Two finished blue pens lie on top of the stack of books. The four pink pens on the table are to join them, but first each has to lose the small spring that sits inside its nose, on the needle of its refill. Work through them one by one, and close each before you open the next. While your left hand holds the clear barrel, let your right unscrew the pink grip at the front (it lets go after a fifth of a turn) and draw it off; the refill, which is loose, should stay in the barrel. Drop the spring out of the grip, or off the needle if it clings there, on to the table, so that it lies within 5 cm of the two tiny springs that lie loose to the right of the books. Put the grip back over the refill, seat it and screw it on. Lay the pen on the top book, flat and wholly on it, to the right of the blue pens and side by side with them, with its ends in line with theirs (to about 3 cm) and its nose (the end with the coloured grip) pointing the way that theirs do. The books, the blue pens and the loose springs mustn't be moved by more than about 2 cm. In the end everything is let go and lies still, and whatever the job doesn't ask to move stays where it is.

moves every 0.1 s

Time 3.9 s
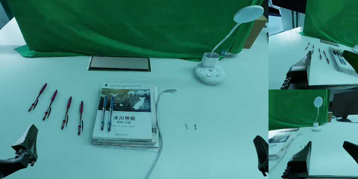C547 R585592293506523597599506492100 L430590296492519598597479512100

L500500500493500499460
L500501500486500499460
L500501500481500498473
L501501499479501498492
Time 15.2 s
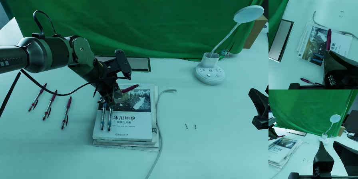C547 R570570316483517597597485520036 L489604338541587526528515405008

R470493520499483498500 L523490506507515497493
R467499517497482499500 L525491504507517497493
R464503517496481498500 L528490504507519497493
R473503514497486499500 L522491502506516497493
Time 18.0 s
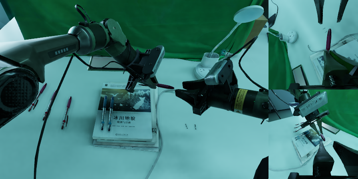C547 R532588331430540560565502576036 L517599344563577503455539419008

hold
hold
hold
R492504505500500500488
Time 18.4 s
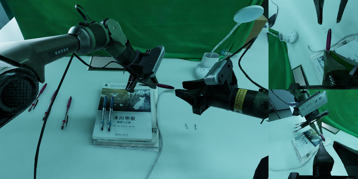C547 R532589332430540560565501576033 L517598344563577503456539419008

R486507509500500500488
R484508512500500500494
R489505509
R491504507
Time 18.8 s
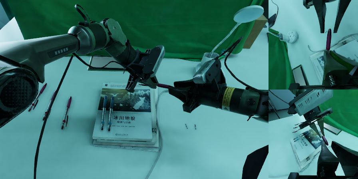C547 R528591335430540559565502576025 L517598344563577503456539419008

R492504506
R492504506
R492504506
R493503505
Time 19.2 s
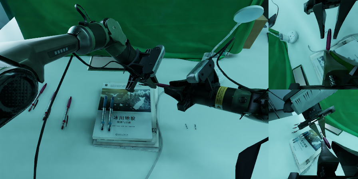C547 R525593337430540559565501576025 L517598344563577503456539419008

R493503504
R493503504
R495502504
R497501502
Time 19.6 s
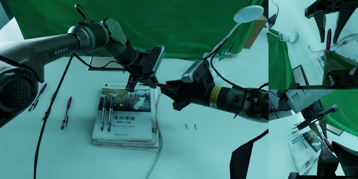C547 R523594338430540559565501576025 L517598344563577503456539419008

hold
hold
hold
hold
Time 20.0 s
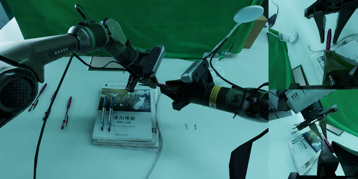C547 R523594338430540559565501576025 L517598344563577503456539419008

R500500500501500500475
R500500500500500500475
R501500500500500500490
R500500500500500500490
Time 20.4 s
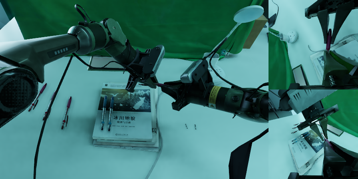C547 R522594338430540559565501576010 L517598344563577503456539419008

R500500500500500500490
R500500500515492488490
R500500500530484475490
R500500500541478466490
R500500500545476463490
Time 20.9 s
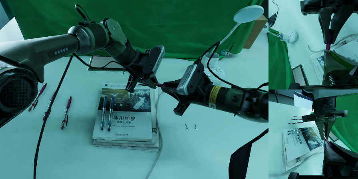C547 R522594338430540560546462580010 L517598344563577503456539419008

R500499500546475462490
R500500500547475461490
R500500500547475461491
R500500500547475461491
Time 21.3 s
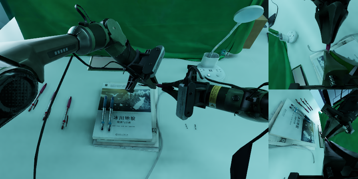C547 R522594338430540560498415553010 L517599343563578502456539419008

R503498497531483474491
R507496494516491486491
R513493489505497495491
R518491485
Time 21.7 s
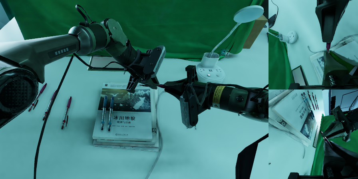C547 R525593336430540560477409534010 L517598343564577502456539419008

R521489482 L498500503
R520489482 L498500503
R516491485 L498500503
R513493486 L498500502
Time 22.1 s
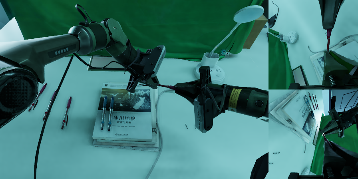C547 R531589332431540560476409534010 L517598343564577502456539419008

R511493487 L498501502
R510494489 L498501501
R508495490
R507496491
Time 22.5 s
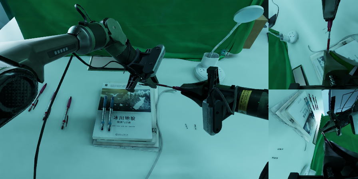C547 R534588330431540560477409534010 L517598344564577503456539419008

R506496491
R506495491
R506496491
R504497493
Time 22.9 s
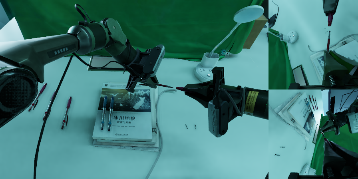C547 R536586328431540560477409533010 L517598344564577503456539419008

R502499495
R500499496
R500499496
R500500496
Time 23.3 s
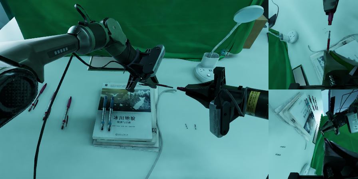C547 R536586328431540560477409533010 L517598344564577503456539419008

R500500496
R500500497
hold
hold
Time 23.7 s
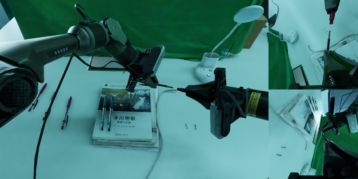C547 R536586327430540560477409534010 L517598344564577503456539419008

hold
hold
R515496503503507502491 L509509502505502504493
R529492507506513504491 L518517505511505507493
R525493507506511503491 L518516504510504506493
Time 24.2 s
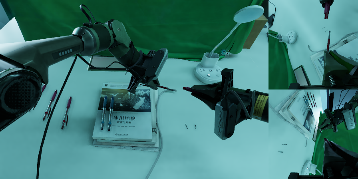C547 R541585327434537566482407533010 L519600344560580504451541423008

R529491509507513504491 L522518506512505506493
R534489510507516505491 L524520508514505507493
R530490508506514504491 L521517508513505506493
R532490509507515505491 L523519507514505507493
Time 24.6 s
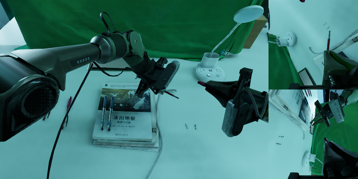C547 R551583330444529578491405529010 L525607345554583511443546432008

R536489510508516505491 L525520508515505508493
R530490508507514504491 L522516508513504506493
R533489509507515504491 L523518508514505506493
R537489509508517505491 L525519509515506507493
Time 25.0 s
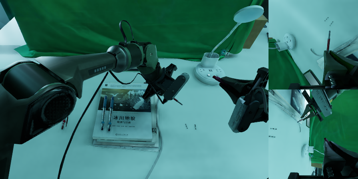C547 R562580332457521588500403523010 L531613347548586519434549443008

R531490508507514504491 L522515508513505505493
R519493505505508502491 L524517507514505506493
R508496503503503501491 L526518507517506507493
R502498501 L524513506518505509493
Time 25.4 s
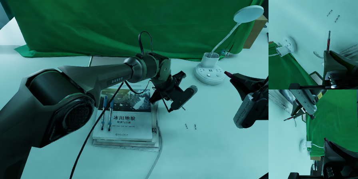C547 R568578333465515592505402518010 L537620348541587529426550455008

L519508502518503509493
L513502500517501509493
L511498500517501508493
L510500498516501509493
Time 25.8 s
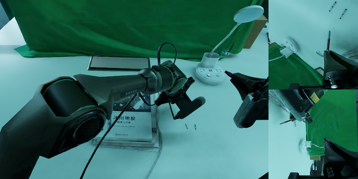C547 R568578333465515593505402517010 L540620349532584544419548466008

L509502497516501509493
L508503496511501506493
L505504496505501503493
L503504497
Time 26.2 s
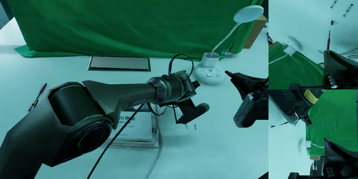C547 R568578333465515593505402517010 L541619349527580554416547472008

L503505497
L493493496496500496493
L483482495492499493493
L484480496493499492493
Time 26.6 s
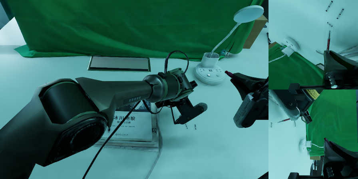C547 R568578334465515593505402517010 L538618347528583549417546468008

R491500497500497500491 L483471499493498490493
R481500495500494500491 L480468500492497489493
R475500493500492500491 L479466498491498489493
R469499490500490500491 L476465498490498488493
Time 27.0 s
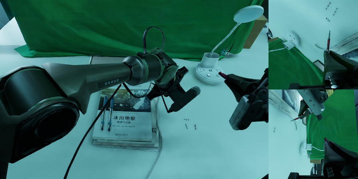C547 R562578332459515590504402518010 L531608348535583543424552461008

R466499489500489500491 L473466497489497489493
R464498488500488500491 L473468496489497489493
R463498488500488500491 L473467495489497489493
R464498488500489500491 L474467495489498489493
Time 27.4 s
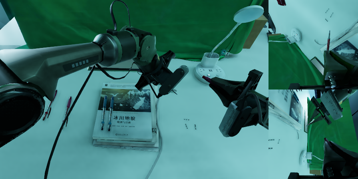C547 R550579328446515583502402519010 L522597348543583535433555450008

R467498489500490500491 L476470495489498490493
R478498494501493499491 L483478496492499493493
R482498497501495499491 L492478495495500495493
R483498500501495499491 L498477495498500496493
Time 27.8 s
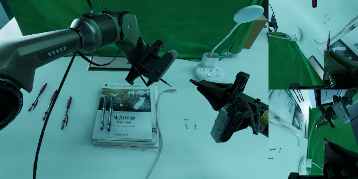C547 R541579325439515578500402519010 L516590347548583528438554443008

R484498501500496499491 L500477494499500496493
R486498502500497499491 L501479495499499496493
R489498502500498499491 L501482496499499497493
R491499502500498499491 L501484497499499497493
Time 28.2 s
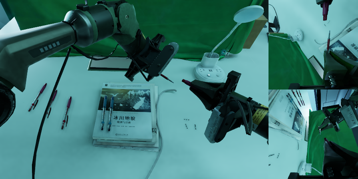C547 R536578325435515575499402519010 L516585345549583527439555443008

R492499502 L501485498499499497493
R493499502501498499491 L501485498499499497493
R493498502 L501485498499499497493
R494498502501499500491 L500487498499499497493
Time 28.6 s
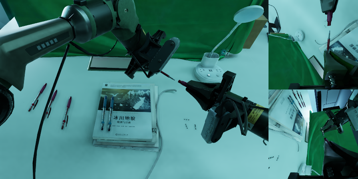C547 R534579325434516573498402519010 L516582344550583526440555442008

R496497502 L500490499
R498497503 L500492499
R499496502 L501493500
R499496502 L501493500
R499495502 L501494500
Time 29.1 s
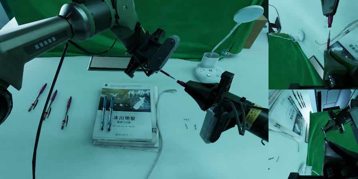C547 R534579325434516573498402519010 L516581344551582525440555442008

R499495502 L501494500
R499497501 L501495501
L500496501
L500498500
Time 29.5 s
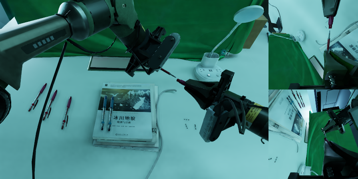C547 R533578325434515573498402518010 L516580344552582526441556441008

hold
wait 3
R499498501
R498497502
R498497502
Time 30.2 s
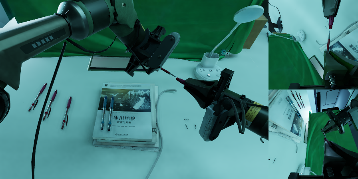C547 R533577326433514573498402517010 L516580344552581526442556441008

R499498502
R498500503
R497500505
R496501506
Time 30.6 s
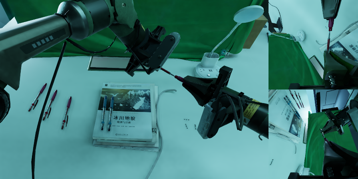C547 R531576327433514573498401517010 L516580344552581526442556441008

R496503506
R498504504
R500504503
R501503502
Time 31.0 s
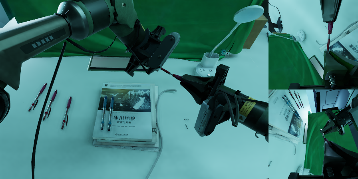C547 R530576328433514573499401517010 L516580344552581526442556441008

R501503501
R501503501
R501503501
R501503500
R501502500
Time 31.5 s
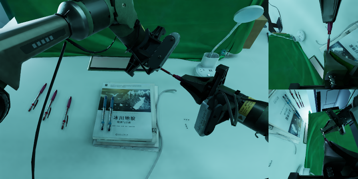C547 R531577328434515573498402518010 L516580344552581526441556441008

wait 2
R499501501
R498501502
R497500503
R496499504
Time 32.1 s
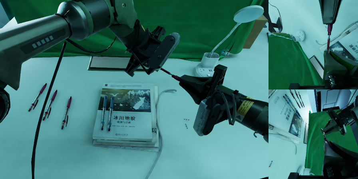C547 R530578329434515573498402519010 L516580344552581526441556441008

R495497504
R494496505
R494495505
R496497504
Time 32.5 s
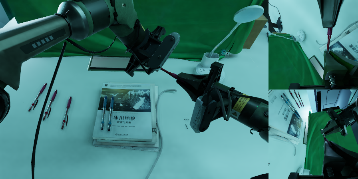C547 R528577330434515573498402519010 L516580344552581526442556441008

R495498504
R494498504
R494498505
R494497505
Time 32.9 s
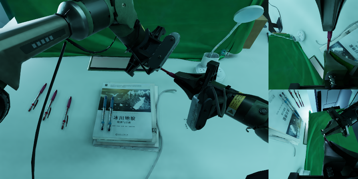C547 R527577331434516573498402519010 L516580344552581526442556441008

R495497504
R497497504
R498497503
R499497503
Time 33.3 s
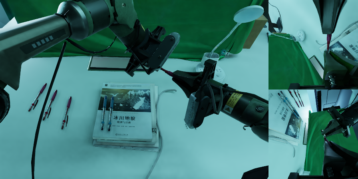C547 R526577333434516573498402519010 L516580344552581526442556441008

R499497502
R500497502
R500497502
R500497502
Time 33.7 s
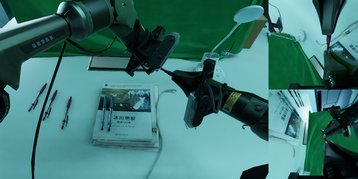C547 R526578333434516573497402519010 L516580344552581526442556441008

R500497502
R499498502503499503491
R497499502506499506491
R495500503508500507491
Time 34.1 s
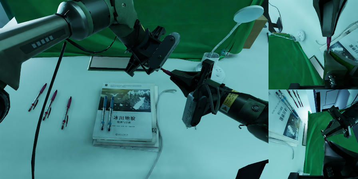C547 R525578334433512573500401516010 L516580344552581526442556441008

R495500503508500507491
R496500503506500506491
R496500503504500504491
R496500503
